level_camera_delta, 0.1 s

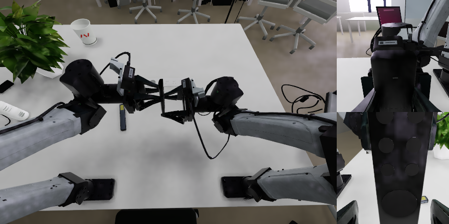R -11 363 201, -100 1 -3, -3 1 100, 69. L -28 301 206, 100 1 2, 2 -1 -100, 34. Camera 567, 0 90 44, 100 0 0

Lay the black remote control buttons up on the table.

R501501504499500500491 L500502500499500500466
